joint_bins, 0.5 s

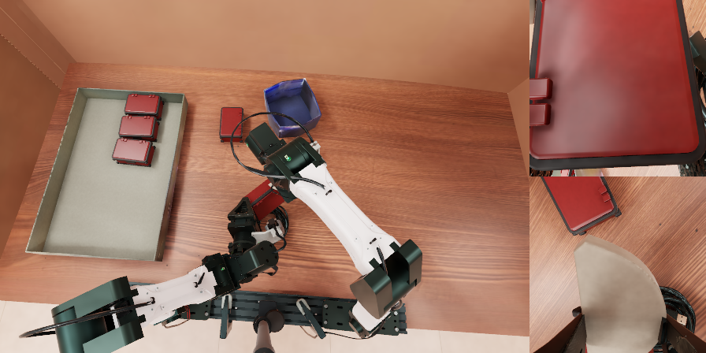R joints 42 109 102 -77 13 93, 316 -31 175, 22 -11 -97, -79 -60 -11, 45. L joints -62 77 22 13 -53 38, 251 66 106, 91 -1 -41, -39 -27 -88, 72. Camera 74 20 893, 33 1 -94, 7 -100 1

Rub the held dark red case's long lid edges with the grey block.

134 128 128 128 128 129 0 127 129 128 132 125 131 85
